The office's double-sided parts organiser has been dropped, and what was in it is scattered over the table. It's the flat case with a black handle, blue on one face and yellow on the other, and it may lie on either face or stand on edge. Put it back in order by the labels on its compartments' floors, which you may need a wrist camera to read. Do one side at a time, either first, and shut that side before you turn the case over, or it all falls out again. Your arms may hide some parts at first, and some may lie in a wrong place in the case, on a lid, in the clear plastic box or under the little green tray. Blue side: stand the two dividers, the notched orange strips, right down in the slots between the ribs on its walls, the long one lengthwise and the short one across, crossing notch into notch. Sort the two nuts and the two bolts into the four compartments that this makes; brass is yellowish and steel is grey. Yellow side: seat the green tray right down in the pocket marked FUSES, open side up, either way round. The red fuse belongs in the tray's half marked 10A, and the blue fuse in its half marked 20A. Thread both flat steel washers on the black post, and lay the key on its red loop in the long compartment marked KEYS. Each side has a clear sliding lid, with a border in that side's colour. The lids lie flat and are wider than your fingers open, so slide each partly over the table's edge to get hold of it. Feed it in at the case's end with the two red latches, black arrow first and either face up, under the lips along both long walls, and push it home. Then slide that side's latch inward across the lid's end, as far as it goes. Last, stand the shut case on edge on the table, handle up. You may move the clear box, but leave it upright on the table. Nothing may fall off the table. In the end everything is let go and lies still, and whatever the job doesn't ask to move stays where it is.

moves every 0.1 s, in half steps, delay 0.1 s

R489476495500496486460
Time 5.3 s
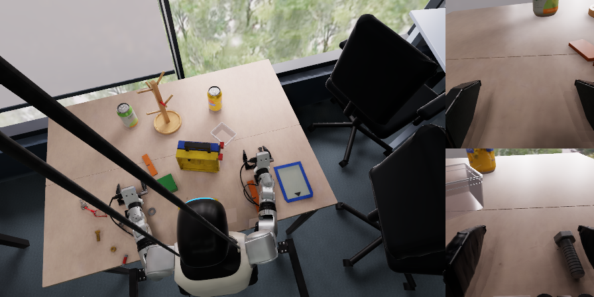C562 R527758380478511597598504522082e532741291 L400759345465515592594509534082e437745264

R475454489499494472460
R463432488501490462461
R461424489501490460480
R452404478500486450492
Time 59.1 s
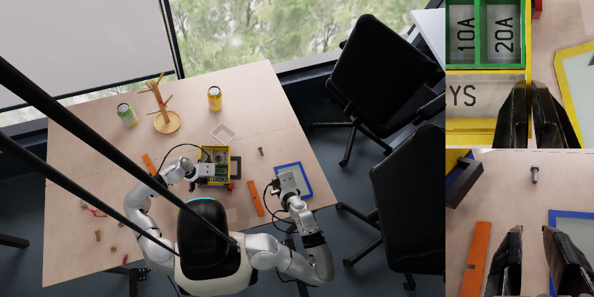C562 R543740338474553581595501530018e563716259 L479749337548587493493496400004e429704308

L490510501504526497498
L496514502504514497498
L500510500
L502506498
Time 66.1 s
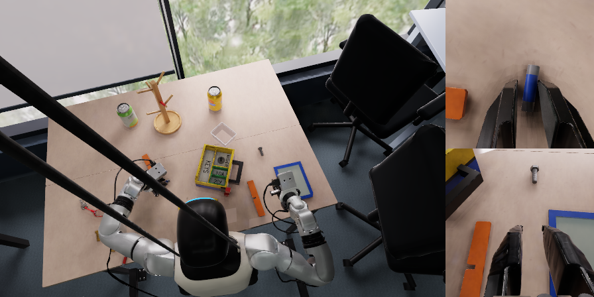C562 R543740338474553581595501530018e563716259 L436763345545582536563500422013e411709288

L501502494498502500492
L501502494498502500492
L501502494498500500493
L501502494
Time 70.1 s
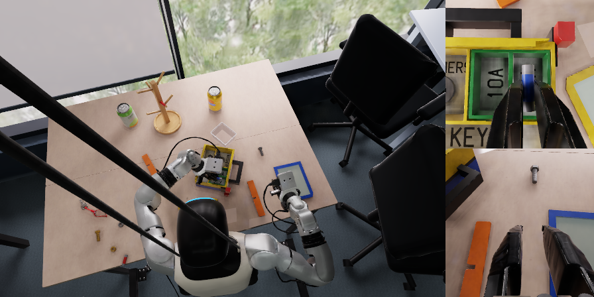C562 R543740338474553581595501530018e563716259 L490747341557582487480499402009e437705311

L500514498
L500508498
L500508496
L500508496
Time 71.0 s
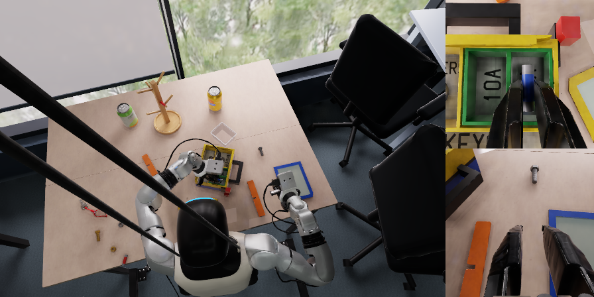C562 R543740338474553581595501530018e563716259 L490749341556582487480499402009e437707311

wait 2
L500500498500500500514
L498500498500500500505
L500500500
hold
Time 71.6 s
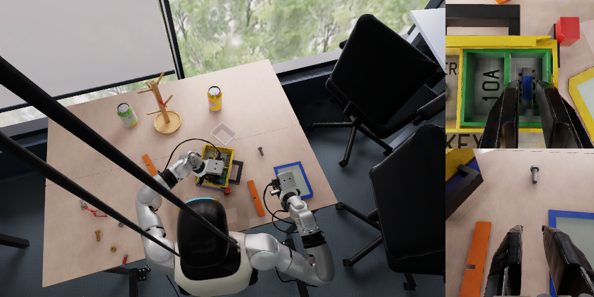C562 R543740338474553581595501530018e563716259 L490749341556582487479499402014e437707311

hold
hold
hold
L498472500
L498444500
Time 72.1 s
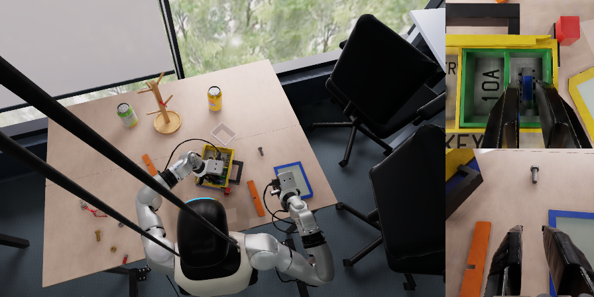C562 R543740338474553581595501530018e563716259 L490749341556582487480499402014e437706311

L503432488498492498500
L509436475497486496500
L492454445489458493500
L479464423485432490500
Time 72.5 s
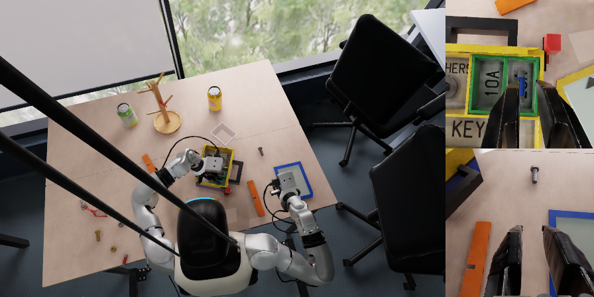C562 R543740338474553581595501530018e563716259 L489740339557581490487497401014e434703310

L431482417481420492500
L398494423480424496500
L368504442490430501500
L370512442492440501500
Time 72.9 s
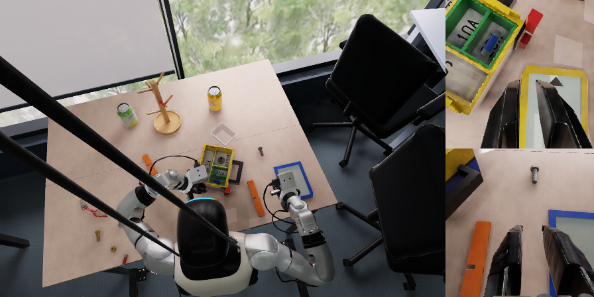C562 R543740338474553581595501530018e563716259 L476739326561579509534485407014e420710299

L393510453500456502500
L424506463502470500500e444464393
L443502469504478498500e459452402
L445506469502478498500
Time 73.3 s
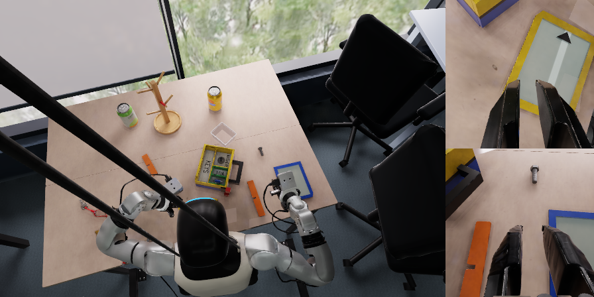C562 R543740338474553581595501530018e563716259 L456743317553582522560483422014e409711279

L454506466502482496500
L447502474508480501500
L445498475512480503500
L440496477511480505500
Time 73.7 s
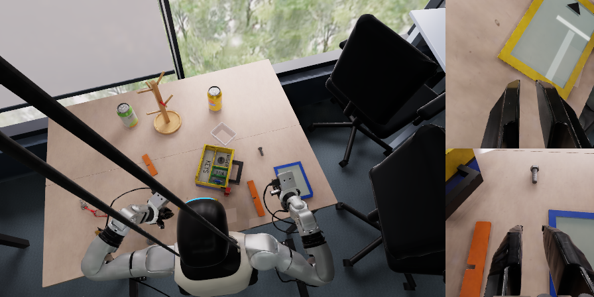C562 R543740338474553581595501530018e563716259 L447747309551582526570478432014e406707262

L417502456511472511500
L394512429506464515500
L380512411508458519500
L380504411509460523500
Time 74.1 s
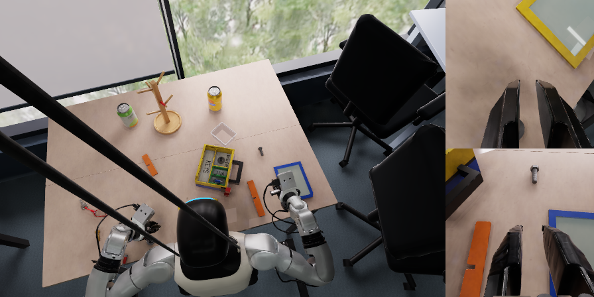C562 R543740338474553581595501530018e563716259 L433750297543582536583479448014e413710242

L387502402509462523500
L392504394510460521500
L397508385512460522500
L402510378512460520500
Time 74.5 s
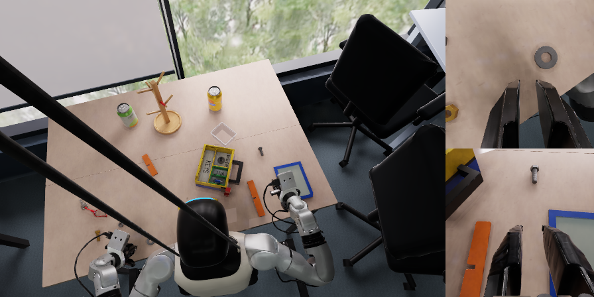C562 R543740338474553581595501530018e563716259 L414751280522583552596492472014e429707223

L438508414504476515500
L471504452497490508500
L496500483494502503500
L500498486494500501500
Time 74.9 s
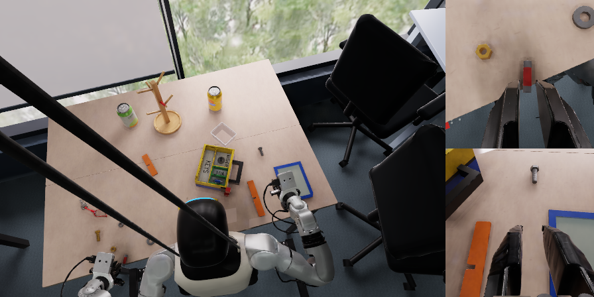C562 R543740338474553581595501530018e563716259 L404752269508580559599500486014e439708219

L500498486494500501500
L500498486494500499500
L501500490
L501500494
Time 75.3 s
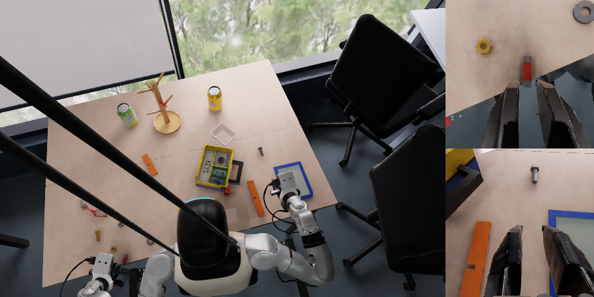C562 R543740338474553581595501530018e563716259 L404752268508582557599500486014e439708219

hold
hold
hold
hold
L504520517500500500517
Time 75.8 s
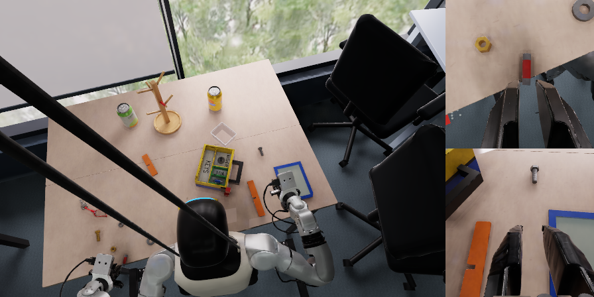C562 R543740338474553581595501530018e563716259 L404752267508582557599500486014e439708219

L508542533500500500517
L508550533500500500510
L510546521
L505538509
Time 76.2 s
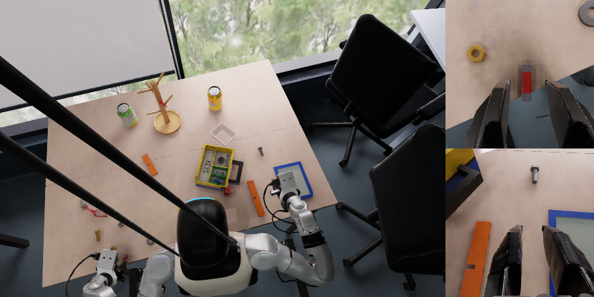C562 R543740338474553581595501530018e563716259 L405758271509582557599499486030e437711220

L502534504
L502522504
L502512502
L502504504
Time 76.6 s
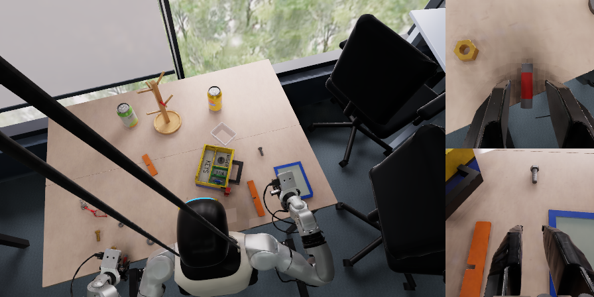C562 R543740338474553581595501530018e563716259 L405763272509582556599499486030e437713221

L502502504
L502500504
L502500504
L502500504
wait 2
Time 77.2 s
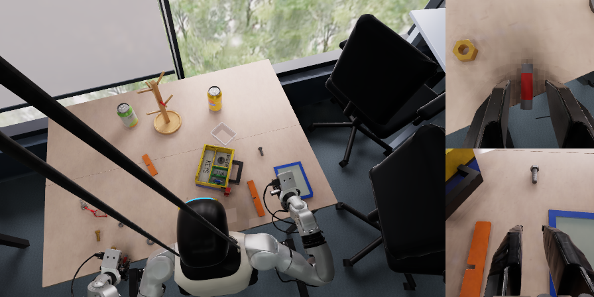C562 R543740338474553581595501530018e563716259 L405763272509582556599499486030e437713221

hold
L500502500500500500471
L500504500500500500471
L500502500500500500484
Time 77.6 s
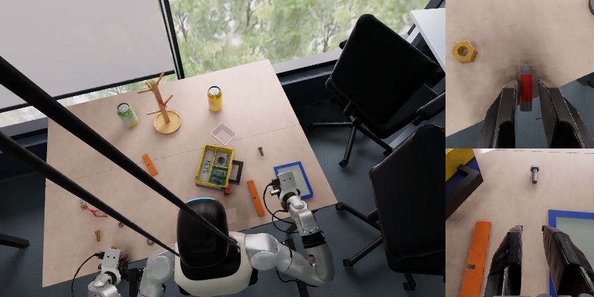C562 R543740338474553581595501530018e563716259 L406763272509582557599499485013e437713221

L500502500500500500493
L500502498498498500493
L500502498498498500493
L502476502500500498493
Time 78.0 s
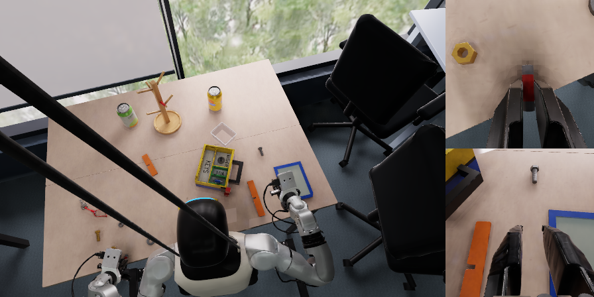C562 R543740338474553581595501530018e563716259 L406763272509582557599500485009e437713221

L503452504
L531452542509508475493
L559466580519516456493
L586478605519530444493
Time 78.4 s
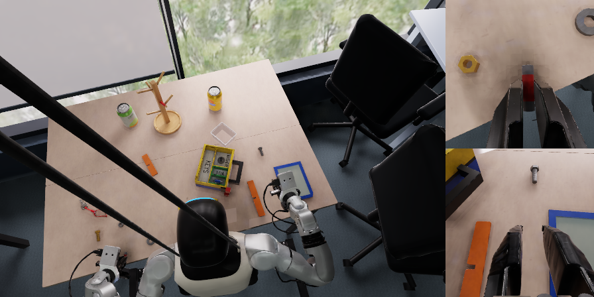C562 R543740338474553581595501530018e563716259 L408758276515580559598494483009e434712222

L602480609513542443493
L608476608508554453493
L610472604505560458493
L611468596504566470493
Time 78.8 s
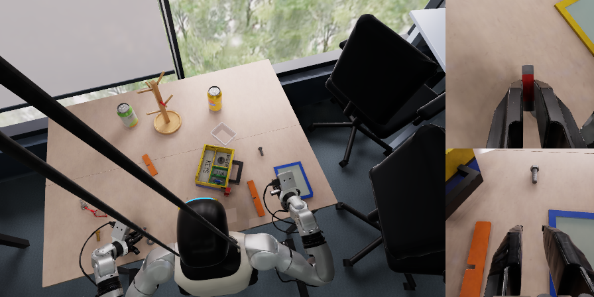C562 R543740338474553581595501530018e563716259 L424753297552564556585470456009e421717234

L610466592503572478493
L593472567499562490493
L573482547496550498493
L560488535496542502493
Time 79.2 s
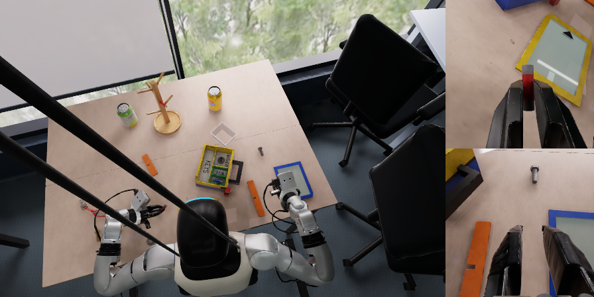C562 R543740338474553581595501530018e563716259 L441747314576556533558467425009e410719256

L556484539500540504493
L554486539501540508493
L550490536502540514493
L552488538504540517493
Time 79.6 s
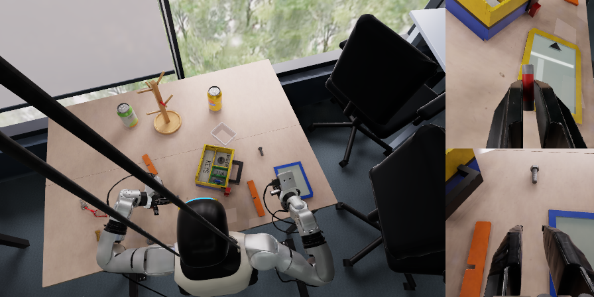C562 R543740338474553581595501530018e563716259 L452743322580558515538470413009e410718273

L550488540504540519493
L570486559510548531493
L588484575519558545493
L603492585524560553493
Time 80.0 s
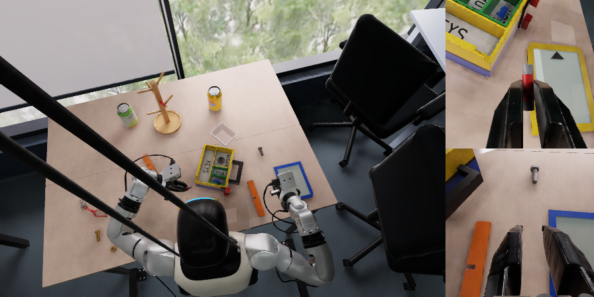C562 R543740338474553581595501530018e563716259 L465739332574567497514480403009e417715292

L598506586527554558493
L580516570523536545493
L558518555518522532493
L547516544516514522493e582466524
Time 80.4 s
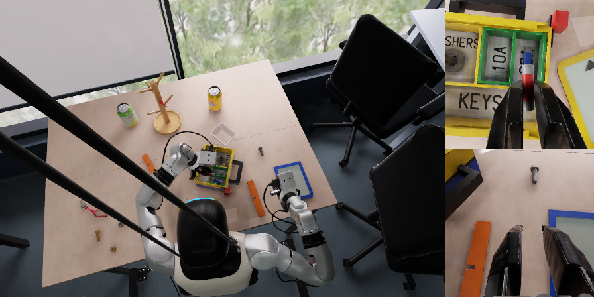C562 R543740338474553581595501530018e563716259 L484741344551585487486493401009e438706311

L555508545518516518493e591462517
L534498532513510512493
L512492522507502505493
L494484515506498501493
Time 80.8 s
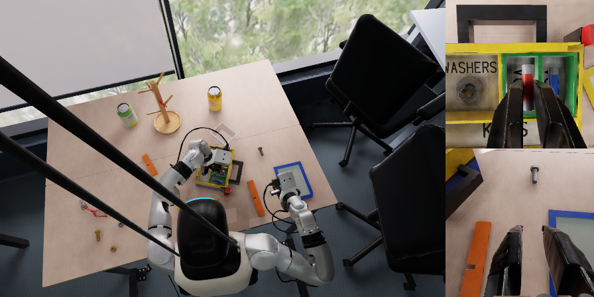C562 R543740338474553581595501530018e563716259 L491745348541590488479496402009e451703314

L503480510506500501493
L503480508506502501493
L503480508506502501493
L503484504
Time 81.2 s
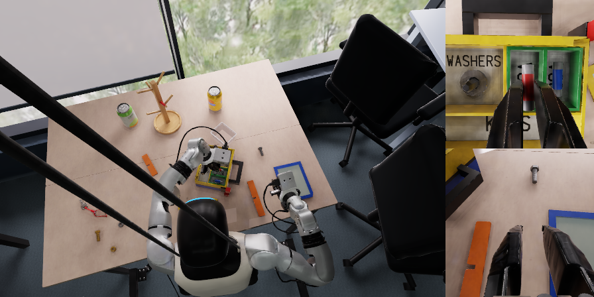C562 R543740338474553581595501530018e563716259 L491744350541591489480497402009e451702314

L502490502
L500496502
L500498502
hold
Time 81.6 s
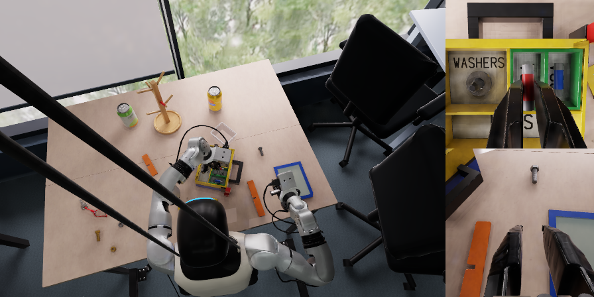C562 R543740338474553581595501530018e563716259 L491743350541591490479499402009e452702314

hold
hold
hold
L500518496
L501536494
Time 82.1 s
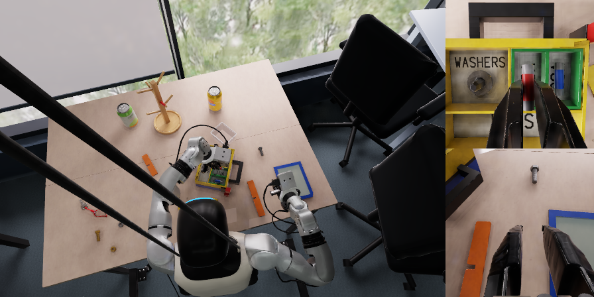C562 R543740338474553581595501530018e563716259 L491743350541591490479499402009e452702314

L501544494
L498542500
L500526500
L498514502
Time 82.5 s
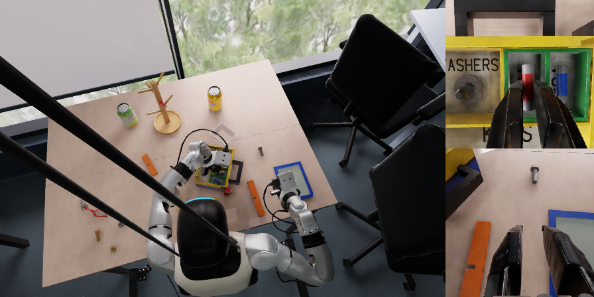C562 R543740338474553581595501530018e563716259 L492749349541590489479498402009e451705314

L496506502
L498506502
L498506502
L496506502
L498504500
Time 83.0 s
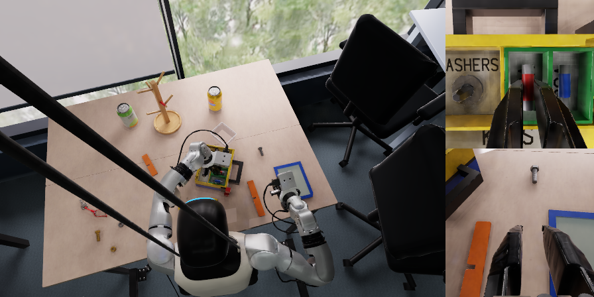C562 R543740338474553581595501530018e563716259 L492750349541591490479498402009e452705314

hold
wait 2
L500500500500498500514
L500500500500498500505
hold
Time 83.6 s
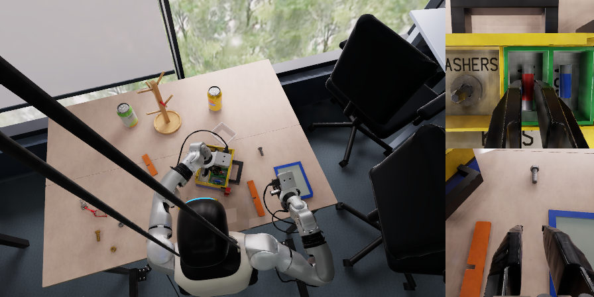C562 R543740338474553581595501530018e563716259 L492750349541591490479499402012e451706314

hold
hold
hold
L500470500
L500440500
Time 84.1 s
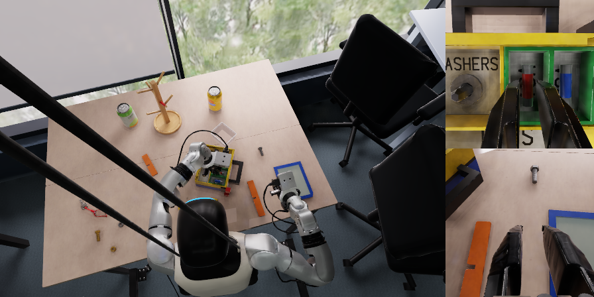C562 R543740338474553581595501530018e563716259 L491750349541591490480499402013e451705314

L495436493500498498500
L493452487500496496500
L490468483500496498500
L494470481498496498500
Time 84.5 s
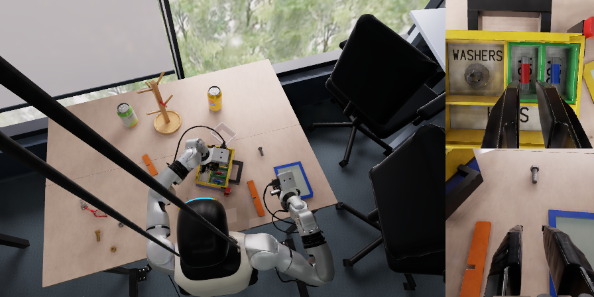C562 R543740338474553581595501530018e563716259 L489741349541591492482500402013e447701314

L478478467500488498500
L461484453500482496500e424492481
L453490442502478496500e413498471
L455496434498478496500
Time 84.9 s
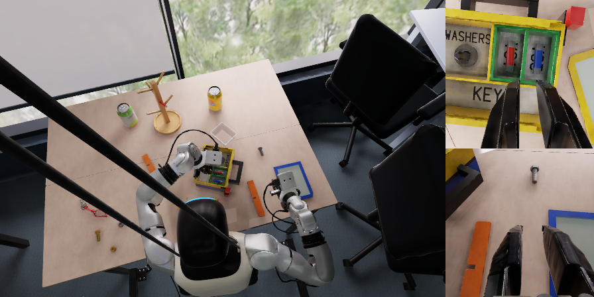C562 R543740338474553581595501530018e563716259 L483738344542591497492500400013e437701311

L436498414499470494500
L413492399503460492500
L399488387505456493500
L401482385507456493500
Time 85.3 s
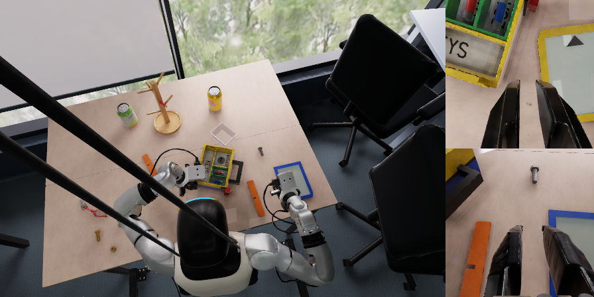C562 R543740338474553581595501530018e563716259 L468740329543590504514498401013e420704301

L418482410509464495500
L437480434510472497500
L449480454512478497500e465470389
L445484453510476497500e473460374
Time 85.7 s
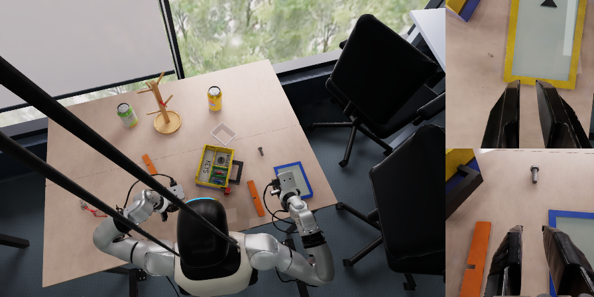C562 R543740338474553581595501530018e563716259 L453739312543589514536498407013e409707280

L451482454509478493500
L458476465517480492500
L445472475522478499500
L433478470518476504500
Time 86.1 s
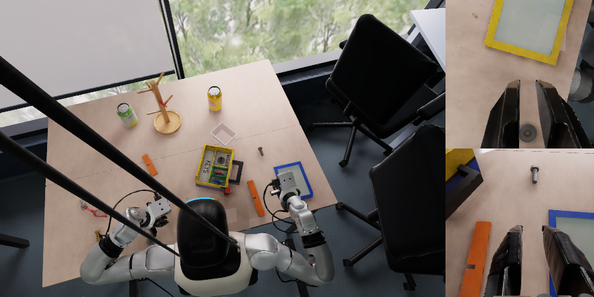C562 R543740338474553581595501530018e563716259 L446740301544588517548493413013e406706261

L412488447516466504500
L394496427516458504500
L401552432511454507500
L424602447505460509500e586510420
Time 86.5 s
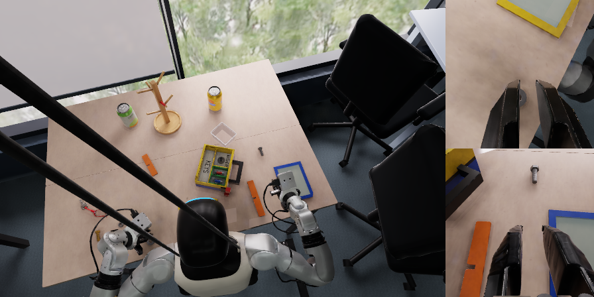C562 R543740338474553581595501530018e563716259 L430740289539585535570497428013e417709234

L465590470500478504500e545500463
L488550480496492502500
L499512492
L499506490
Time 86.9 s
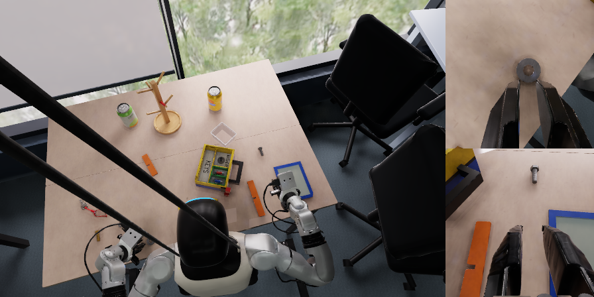C562 R543740338474553581595501530018e563716259 L424752285532585542579501438013e426711225

L497504490
L499504488
L499502492
L498502496
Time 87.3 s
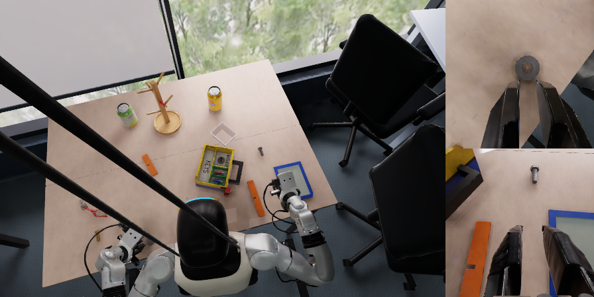C562 R543740338474553581595501530018e563716259 L423752284532586541579500438013e426710225

hold
hold
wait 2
L511520509500500500537
L522542521500500500537
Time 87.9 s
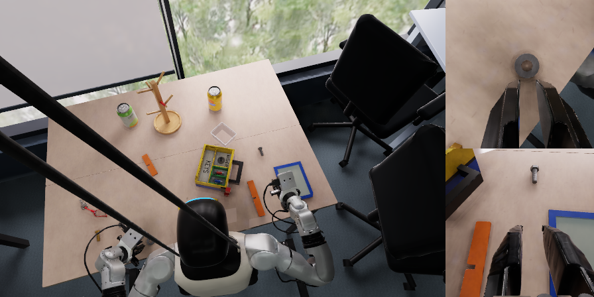C562 R543740338474553581595501530018e563716259 L423753284532586540579500438020e426710225

L522548521500500498524
L519544512498500498505
L507538505
L504532502
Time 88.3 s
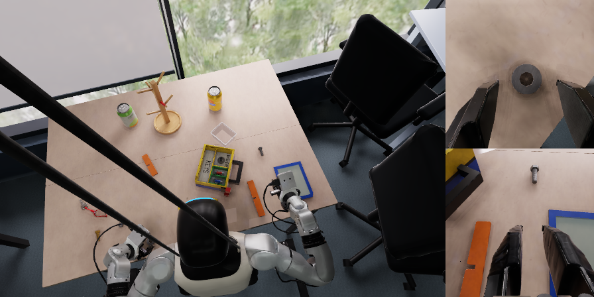C562 R543740338474553581595501530018e563716259 L426759287532586540579500439050e425713227

L502520502
L504508502
L503500504
L502500504
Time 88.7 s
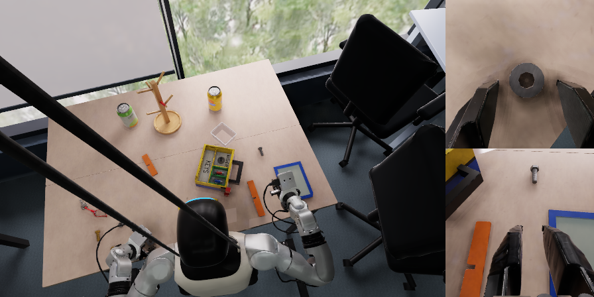C562 R543740338474553581595501530018e563716259 L426763287532586540579499439050e425714228

L502500504
L502500502
hold
hold
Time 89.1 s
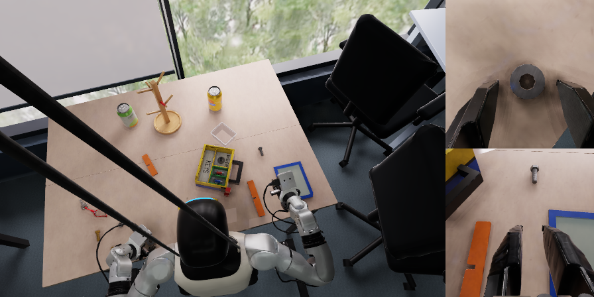C562 R543740338474553581595501530018e563716259 L426763287532586540579499438050e425714228

L502500500500500500460
L502502500500500500460
L502502500500500500464
L502502500500500500472
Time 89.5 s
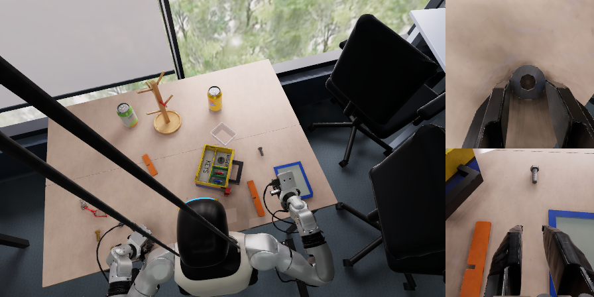C562 R543740338474553581595501530018e563716259 L426763287532586540579500438030e425714228

L500502500500500500472
L500502498500500500472
L502476504500500498490
L503452508502498496490
